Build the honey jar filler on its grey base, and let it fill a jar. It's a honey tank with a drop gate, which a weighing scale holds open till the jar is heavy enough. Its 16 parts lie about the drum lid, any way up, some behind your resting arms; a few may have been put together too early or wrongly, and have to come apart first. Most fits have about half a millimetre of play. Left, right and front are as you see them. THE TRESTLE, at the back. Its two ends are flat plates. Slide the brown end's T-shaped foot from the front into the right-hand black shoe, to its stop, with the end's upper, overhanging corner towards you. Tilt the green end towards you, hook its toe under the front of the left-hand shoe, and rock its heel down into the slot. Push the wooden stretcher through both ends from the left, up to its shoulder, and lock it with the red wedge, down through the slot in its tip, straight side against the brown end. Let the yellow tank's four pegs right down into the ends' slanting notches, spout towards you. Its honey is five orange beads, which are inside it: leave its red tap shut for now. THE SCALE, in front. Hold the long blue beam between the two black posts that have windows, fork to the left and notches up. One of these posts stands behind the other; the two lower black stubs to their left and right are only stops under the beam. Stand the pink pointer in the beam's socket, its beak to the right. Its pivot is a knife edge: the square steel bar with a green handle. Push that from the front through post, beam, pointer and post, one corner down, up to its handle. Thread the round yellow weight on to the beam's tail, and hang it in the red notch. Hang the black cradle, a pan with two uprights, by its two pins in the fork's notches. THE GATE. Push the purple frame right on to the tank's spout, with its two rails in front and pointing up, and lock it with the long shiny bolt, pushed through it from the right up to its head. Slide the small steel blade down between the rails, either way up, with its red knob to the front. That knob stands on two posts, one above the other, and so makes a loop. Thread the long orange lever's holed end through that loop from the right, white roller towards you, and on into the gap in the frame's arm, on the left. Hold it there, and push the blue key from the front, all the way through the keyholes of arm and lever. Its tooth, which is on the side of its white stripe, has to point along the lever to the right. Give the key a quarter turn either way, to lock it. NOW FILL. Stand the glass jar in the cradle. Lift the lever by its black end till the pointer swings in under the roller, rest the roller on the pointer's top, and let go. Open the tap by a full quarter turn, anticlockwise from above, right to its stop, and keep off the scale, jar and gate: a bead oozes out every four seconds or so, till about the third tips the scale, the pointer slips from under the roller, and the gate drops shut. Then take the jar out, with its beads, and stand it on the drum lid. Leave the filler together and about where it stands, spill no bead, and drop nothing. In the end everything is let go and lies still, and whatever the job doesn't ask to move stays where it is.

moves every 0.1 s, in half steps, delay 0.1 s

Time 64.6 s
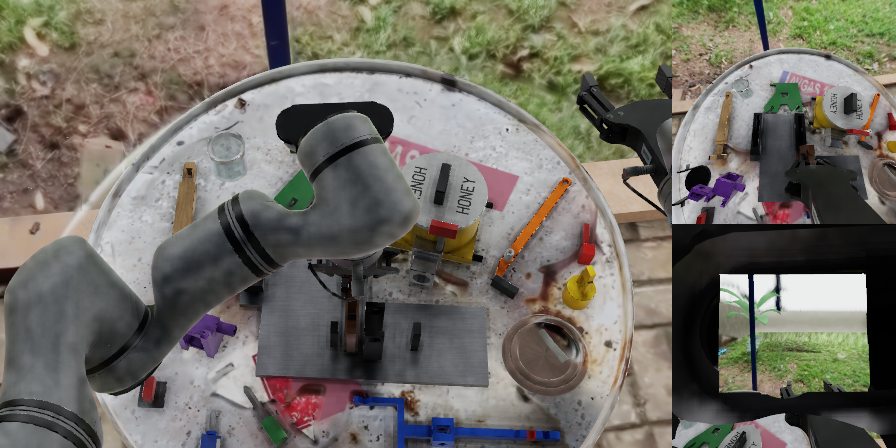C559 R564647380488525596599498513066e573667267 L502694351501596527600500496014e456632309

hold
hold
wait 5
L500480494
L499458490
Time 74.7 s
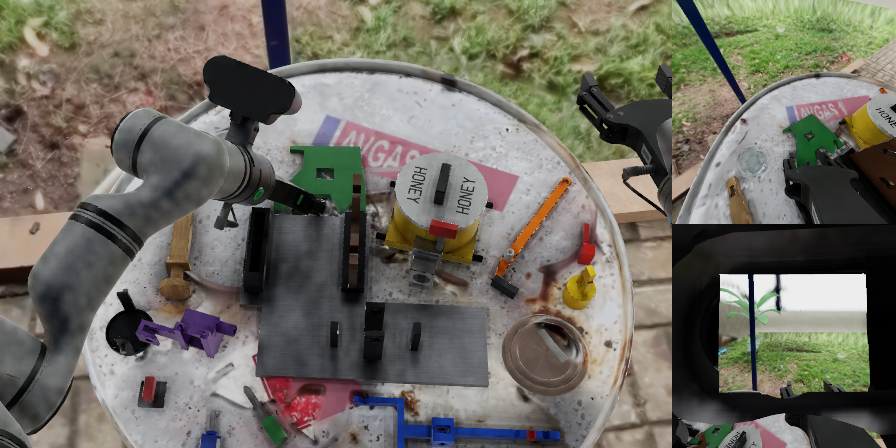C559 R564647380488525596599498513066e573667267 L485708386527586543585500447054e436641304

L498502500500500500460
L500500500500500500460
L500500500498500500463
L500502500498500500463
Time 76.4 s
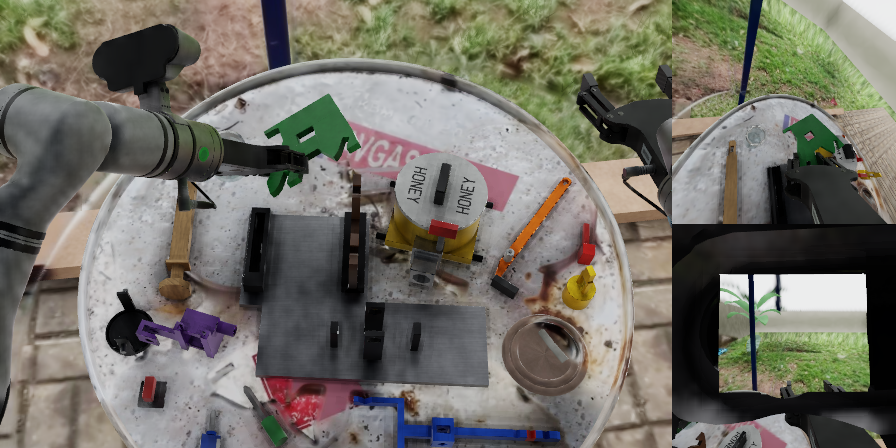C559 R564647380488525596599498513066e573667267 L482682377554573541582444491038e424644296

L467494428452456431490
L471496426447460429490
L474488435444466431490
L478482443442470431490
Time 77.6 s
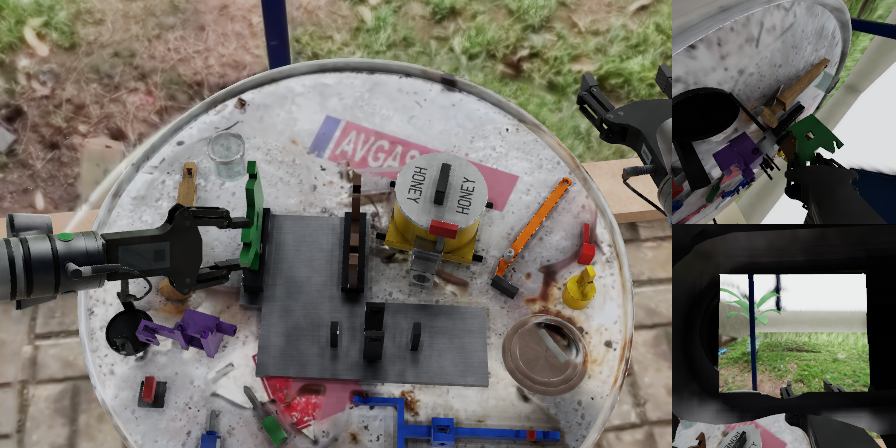C559 R564647380488525596599498513066e573667267 L473685356588536532504429570038e418656280

L502496502
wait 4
L498500500
L498498502
hold
hold
L498508500
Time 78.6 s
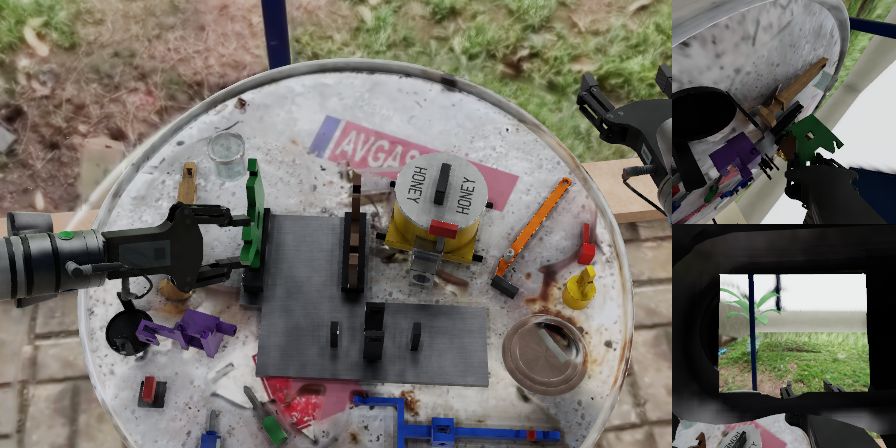C559 R564647380488525596599498513066e573667267 L473684356588536532504429570038e418656280

L498514500
L500514500
L500514500
L500516500
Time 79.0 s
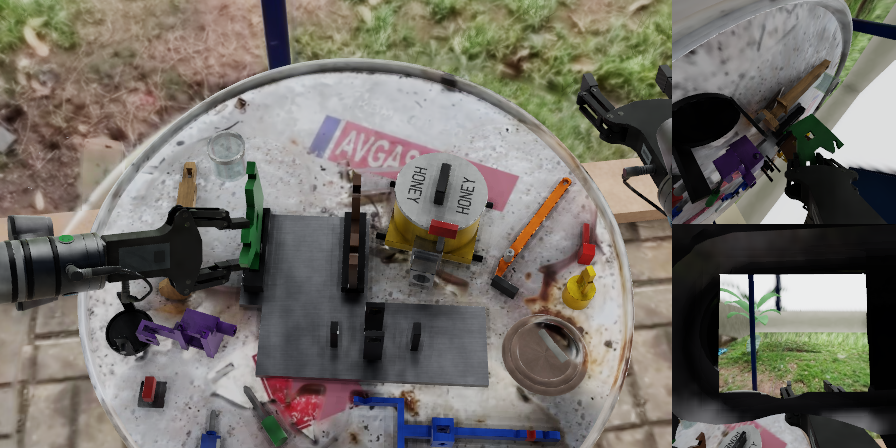C559 R564647380488525596599498513066e573667267 L473687357588535532503429570038e418656280

L500516500
L502510500
L502504500
hold
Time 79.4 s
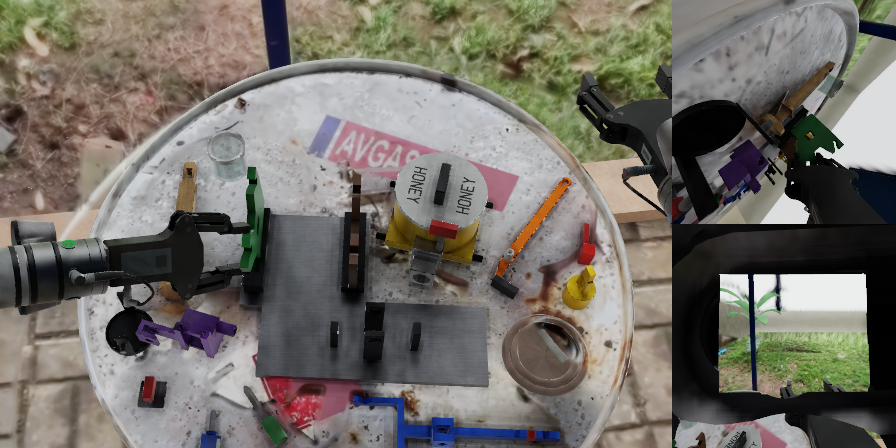C559 R564647380488525596599498513066e573667267 L473689357588535532503429570038e419656280

hold
L500504494496500502490
L499504488494500502490
L499504484492500500490
L499506482492500500490
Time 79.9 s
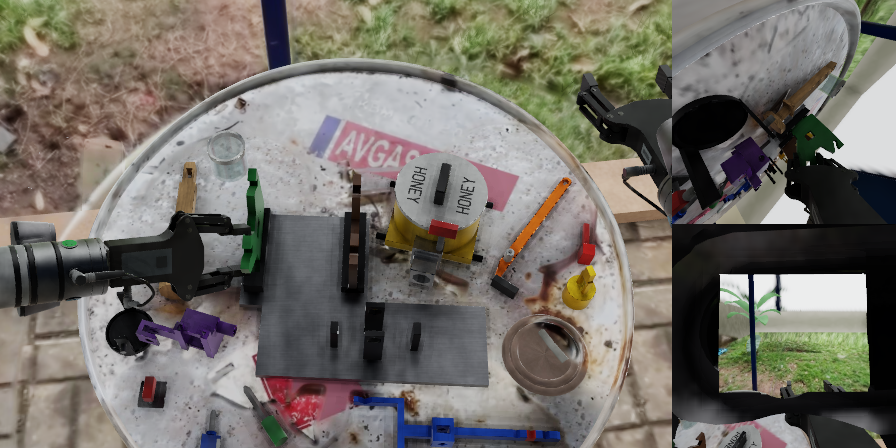C559 R564647380488525596599498513066e573667267 L473689355587537531503431573038e419657280

L499504490
L500502494
hold
hold
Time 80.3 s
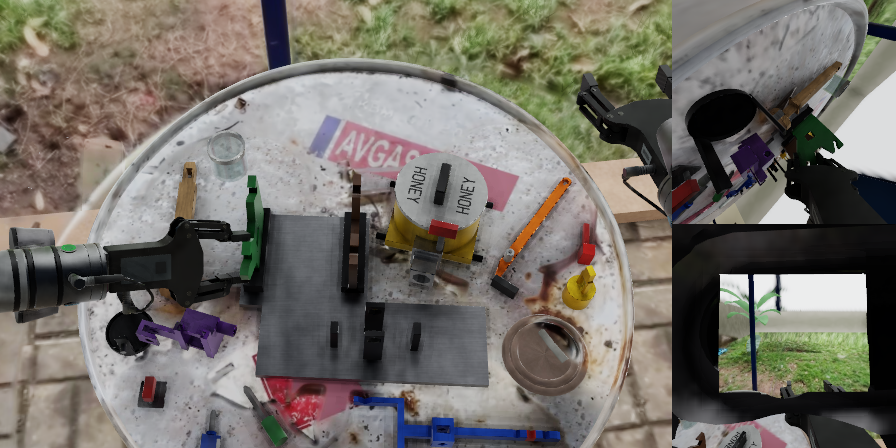C559 R564647380488525596599498513066e573667267 L473689354587538531504432574038e418657279

hold
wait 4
L500500502494500500490
L500500504490500501490
L500500506488502501490
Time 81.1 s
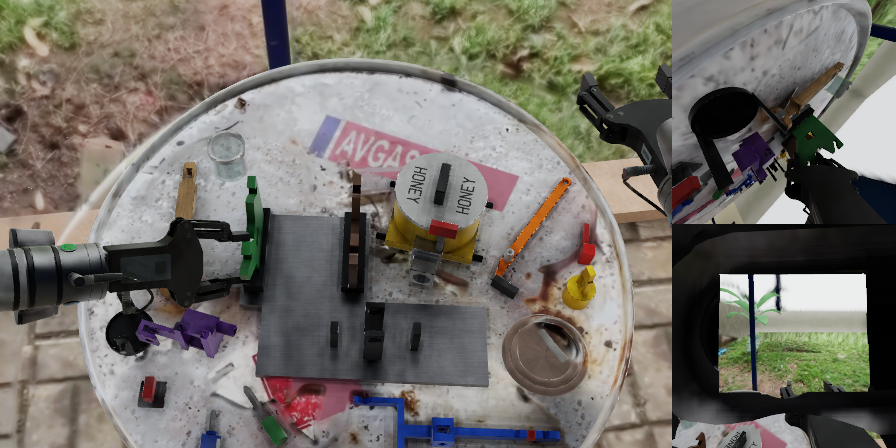C559 R564647380488525596599498513066e573667267 L473689355587539530503435576038e418656280

L500500508486502501490
L500500508486502503490
L501500510486502503490
L500502508486500501490
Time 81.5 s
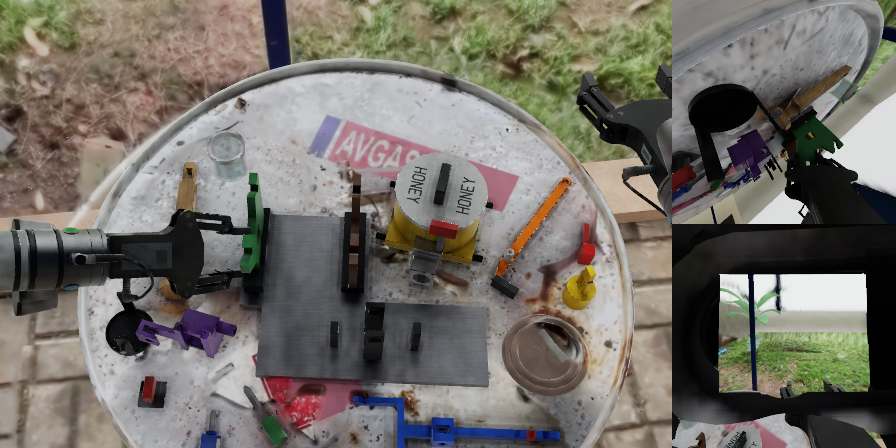C559 R564647380488525596599498513066e573667267 L473689356587542525503444583038e418652285

L500500508490500501490
hold
hold
hold
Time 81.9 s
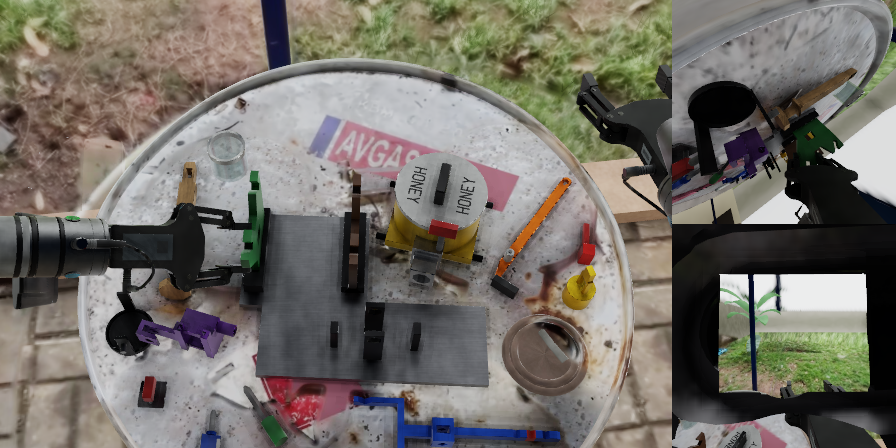C559 R564647380488525596599498513066e573667267 L473689357587543523504448585038e418650288

hold
L500500500500500502514
L500500500500500500511
L500502500500500500509
hold
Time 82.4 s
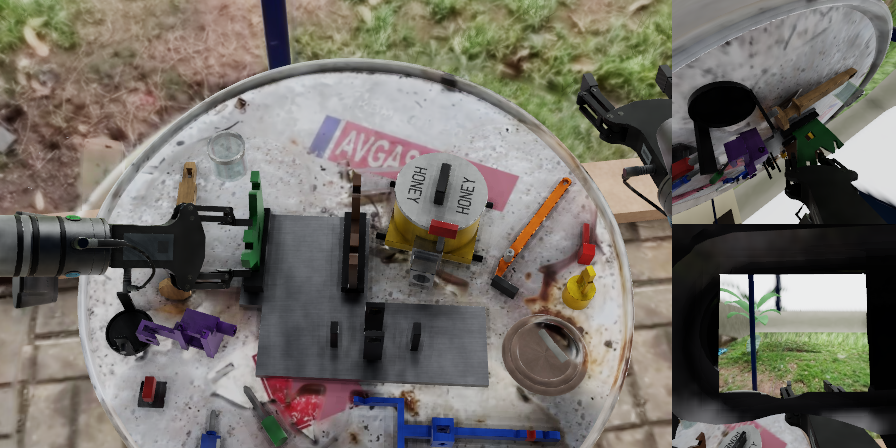C559 R564647380488525596599498513066e573667267 L473690357587544523504448585047e418650288

hold
hold
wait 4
L476486494502500502505
L453472489502502506505
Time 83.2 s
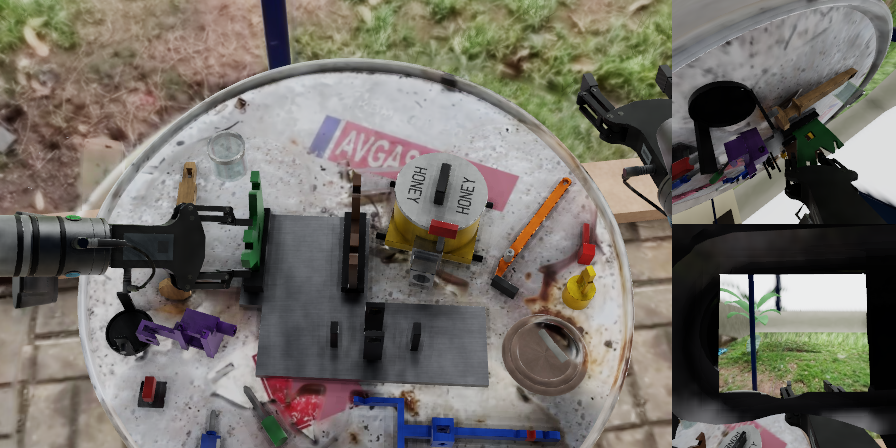C559 R564647380488525596599498513066e573667267 L473689357587544523504448585048e417649288

L449458489511504521500
L459448491522508537500
L475458486531516552500
L485468485534520564500
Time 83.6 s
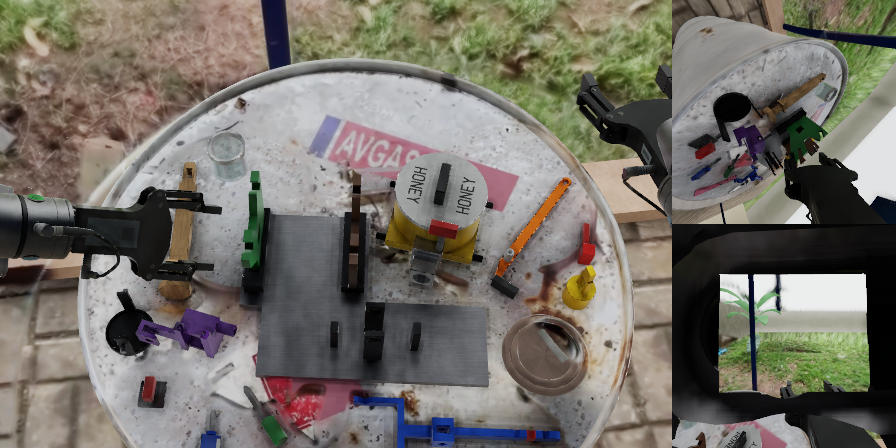C559 R564647380488525596599498513066e573667267 L464679354575561525524440576051e411646286

L491474485532528570500
L489482483529532574500
L489488483525536575500
L491492483521538575500
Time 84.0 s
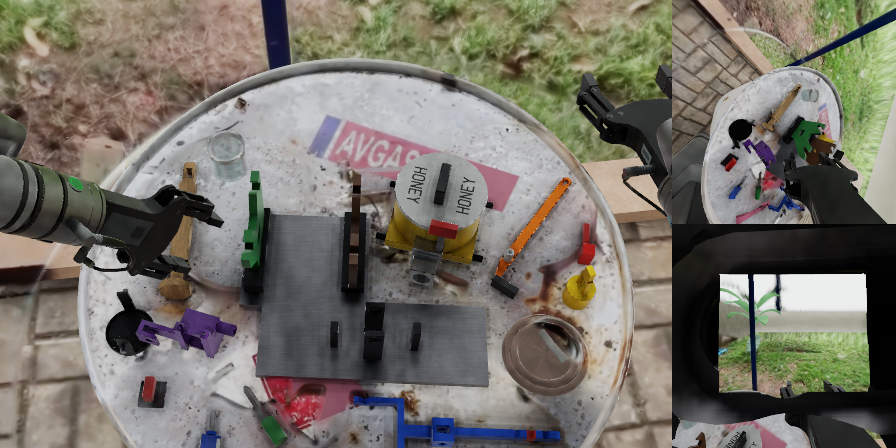C559 R564647380488525596599498513066e573667267 L463676350541587527569451553051e411637292

L491498483513540573500
L493502484507544574500
L493512488498544572500
L499518490494546570500e588432559
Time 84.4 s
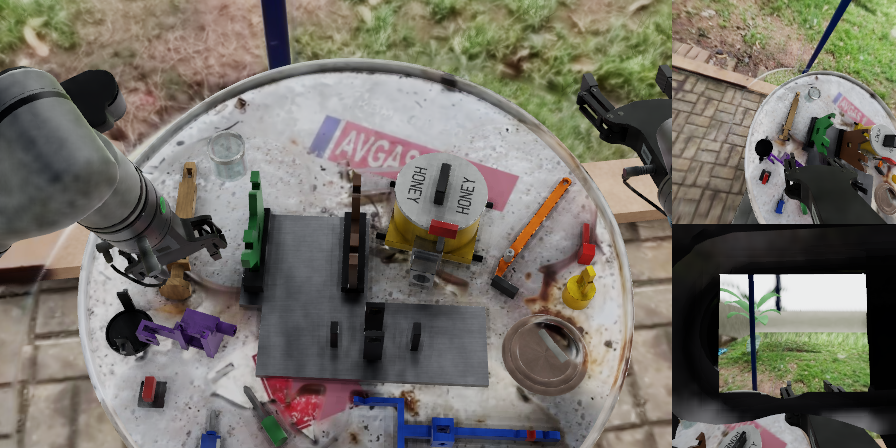C559 R564647380488525596599498513066e573667267 L460678346497597525597496525051e421625305

L500534492490540563500e587448543
L500542498487536555500
L496550504490522535500
L496552506495510516500
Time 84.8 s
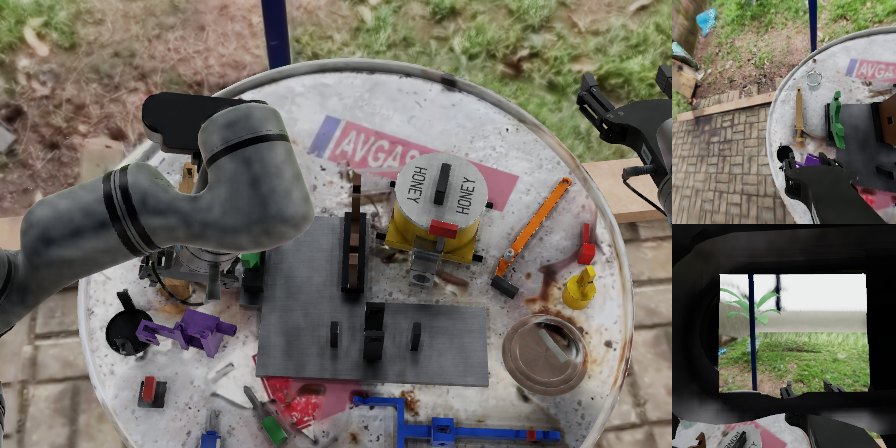C559 R564647380488525596599498513066e573667267 L459687345466591522594535499051e436618312

L492530504496502506500e506500502
L498510498e500492502
hold
hold
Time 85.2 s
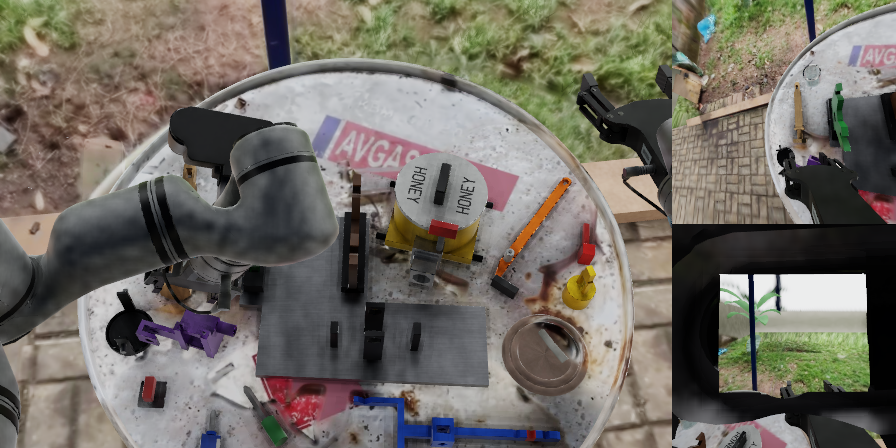C559 R564647380488525596599498513066e573667267 L457691346463591521592538498051e438620312

hold
L496510504
L493520510
L487532519
L485542523
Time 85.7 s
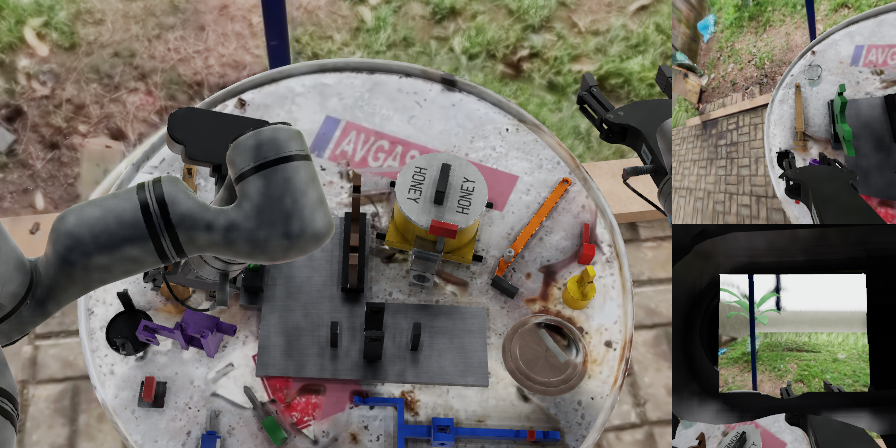C559 R564647380488525596599498513066e573667267 L456694348463591521593538498051e437621312

L483546519
L483548513
L484538507
L488530505
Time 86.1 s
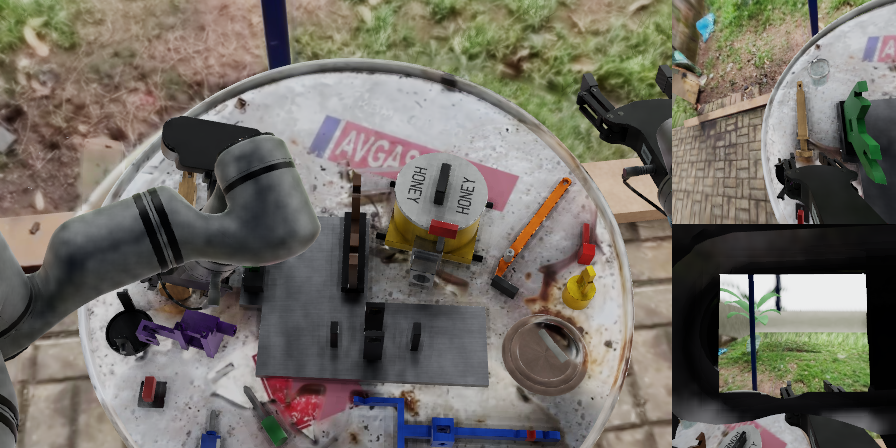C559 R564647380488525596599498513066e573667267 L453703351463591521593538498051e436624311

L494516502
L498506500
hold
hold
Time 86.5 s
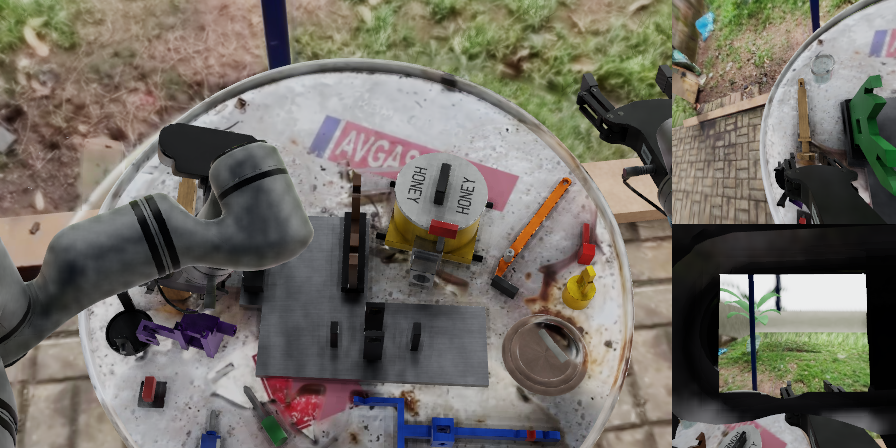C559 R564647380488525596599498513066e573667267 L452705352463591520593538498051e436625310

L500502500500502500460
L500502500500502500460
L500502498500500500461
L500502498500500500464
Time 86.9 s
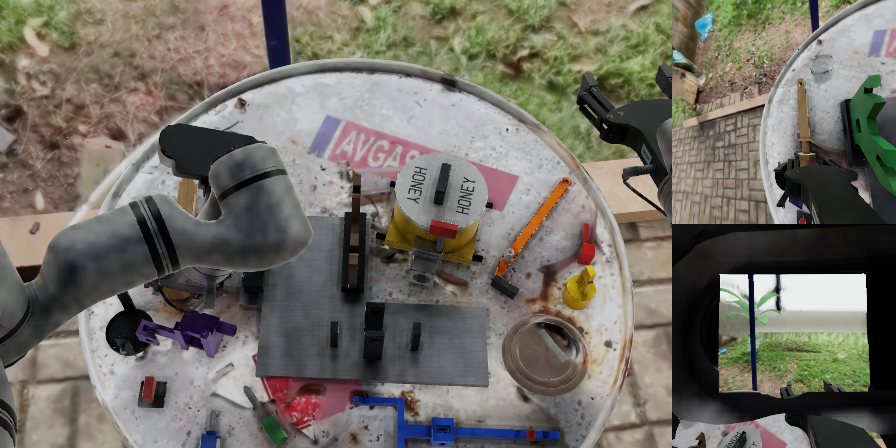C559 R564647380488525596599498513066e573667267 L452705352464591521593538498036e436625310

L500500498500500500464
L500500500500500500464
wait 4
L498474500500502500490
L498446500500506500490
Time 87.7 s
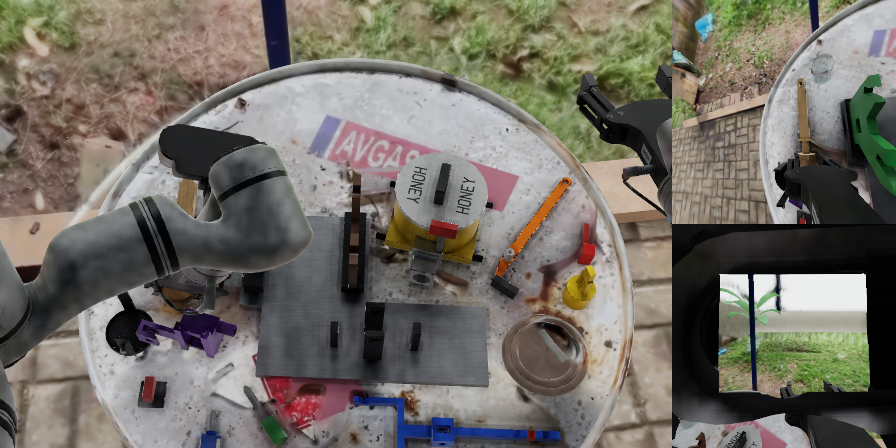C559 R564647380488525596599498513066e573667267 L452704351464591520593538497036e434623310

L494418506498518496490
L491404509494530494490
L471402518494546492490
L459408523495560490490
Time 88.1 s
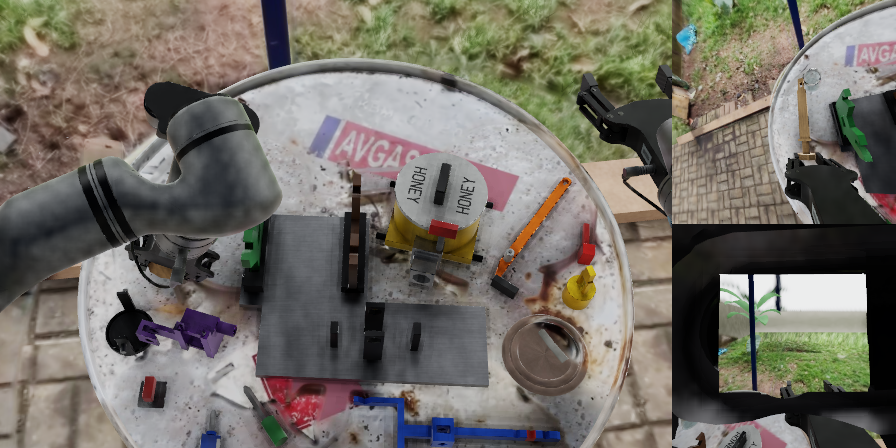C559 R564647380488525596599498513066e573667267 L451689352471593523591534477036e427616310

L436432528497564490490
L424452533497568490490
L418478531501564492490
L418494533505560492490
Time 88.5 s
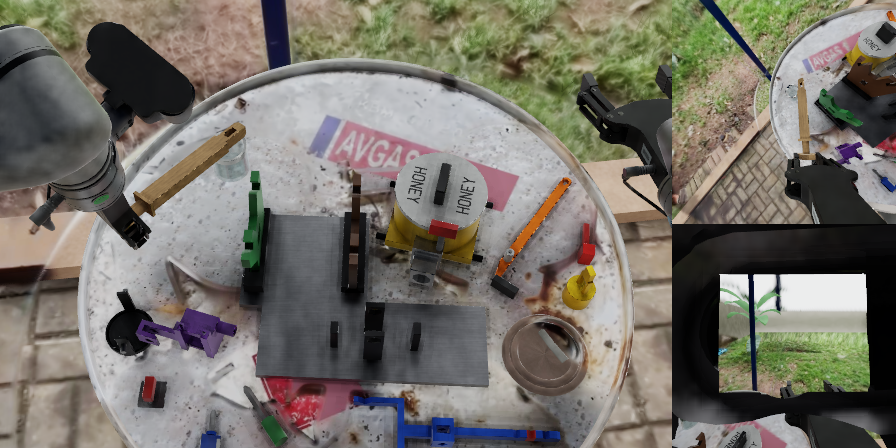C559 R564647380488525596599498513066e573667267 L438676359495595531563528428036e407608298

L424518527506560494490
L432530528510558493490e459538450
L447554519512558493490e473554460
L459574515512556493490
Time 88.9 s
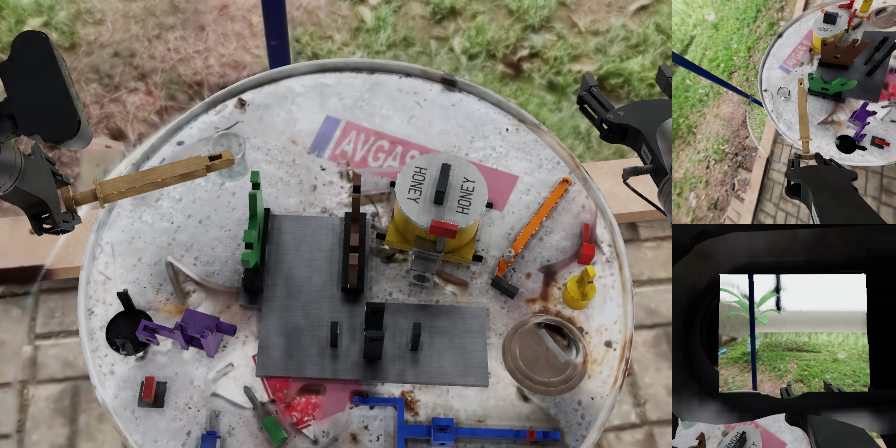C559 R564647380488525596599498513066e573667267 L426680365511593535528531409036e397612288

L482580505510544493490
L504576506510532493490
L528550502506520496490
L540526502502508496490
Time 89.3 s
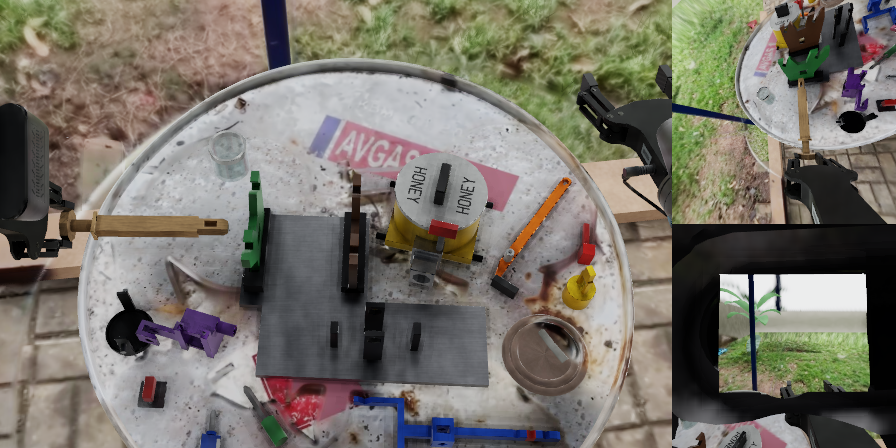C559 R564647380488525596599498513066e573667267 L423696366526590536499537407036e396623284

L528506504
L510502501
hold
hold
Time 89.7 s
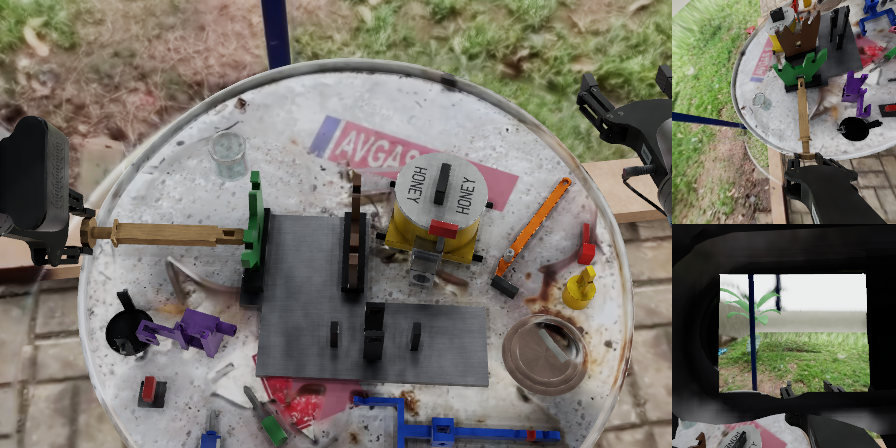C559 R564647380488525596599498513066e573667267 L427697367527589536497538408036e397625285

hold
hold
L498498502
L498498504
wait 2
L510500499
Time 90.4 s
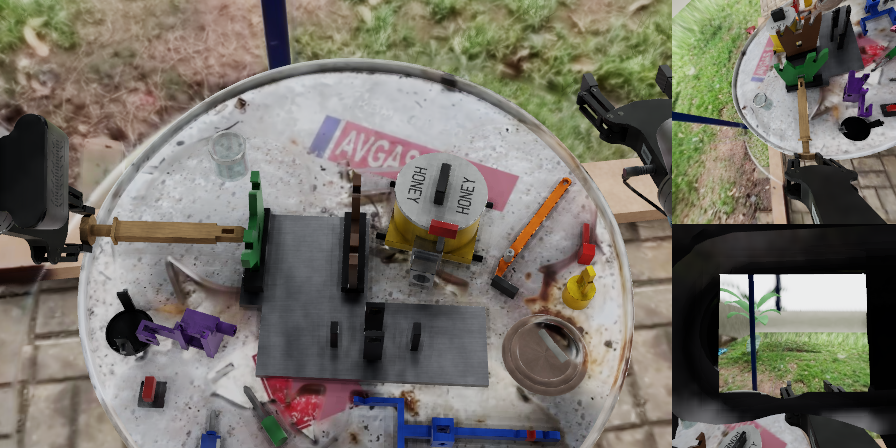C559 R564647380488525596599498513066e573667267 L427697367527589536497538408036e397625285

L520500499
L530500500
L532500500
L528498500
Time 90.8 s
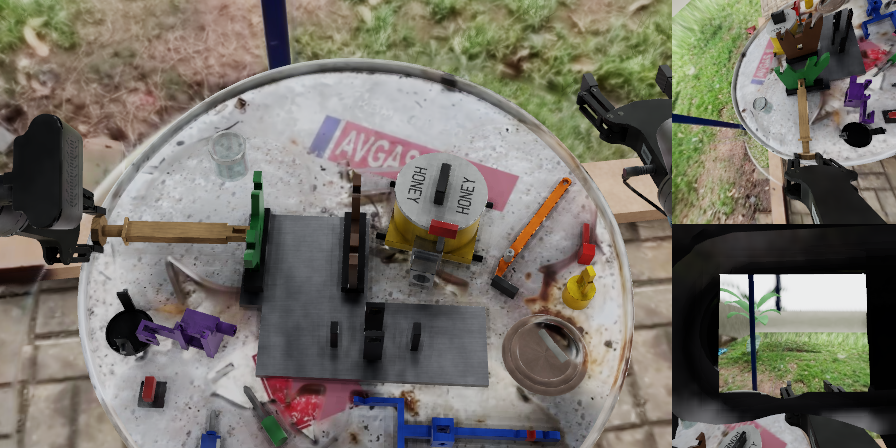C559 R564647380488525596599498513066e573667267 L432697367527589536497538408036e397625285

L520498499
L516500499
L518500499
L512500499
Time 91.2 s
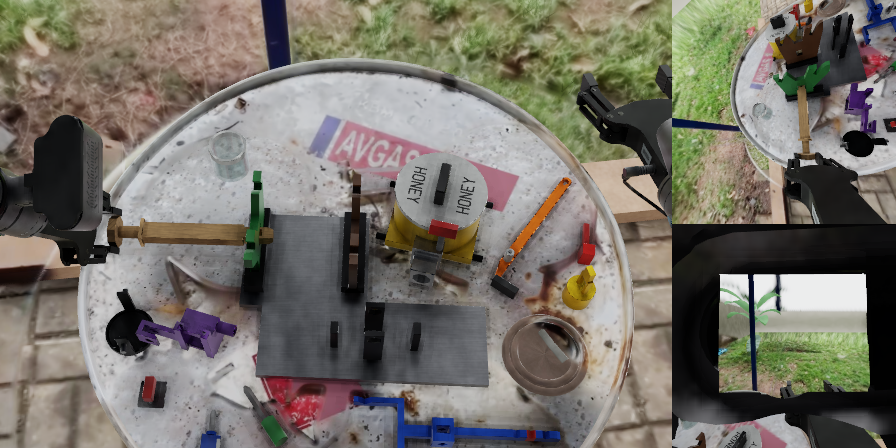C559 R564647380488525596599498513066e573667267 L435697366527589536497538408036e398625286

L508500501
L506500504
L508500503
L506500504
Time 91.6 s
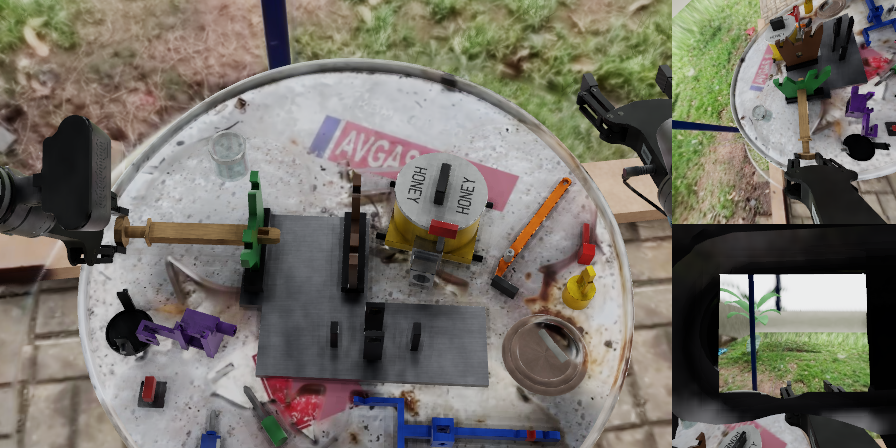C559 R564647380488525596599498513066e573667267 L436697367527589536497538408036e398626286

L508500501
L510500499
L506500500
hold
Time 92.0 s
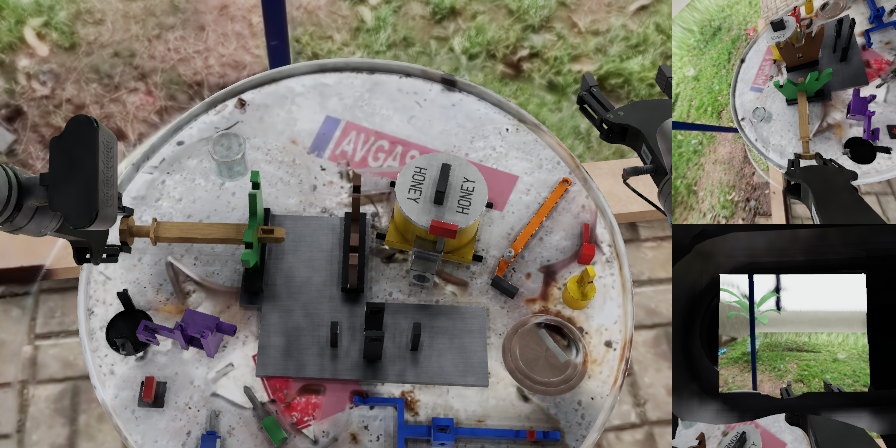C559 R564647380488525596599498513066e573667267 L438697367527589536497538408036e398626287

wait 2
L512500499
L522500499
L532500500
L536500500
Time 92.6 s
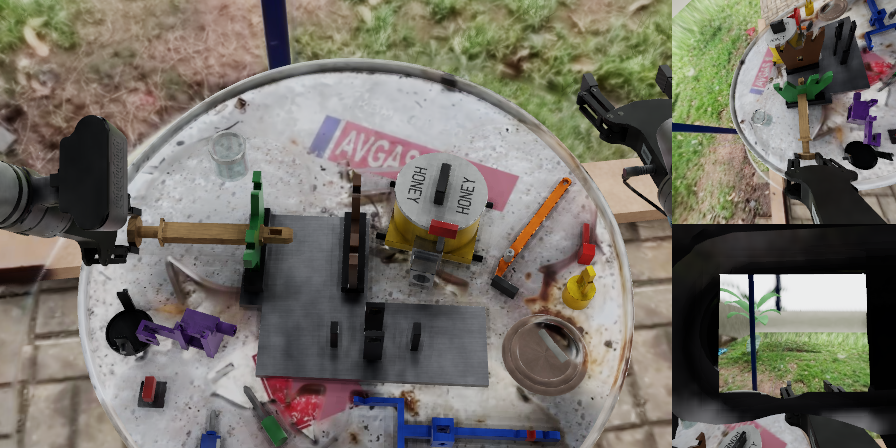C559 R564647380488525596599498513066e573667267 L440697367527589536497538408036e399626287

L540498500
L538498500
L526498498
L522500499
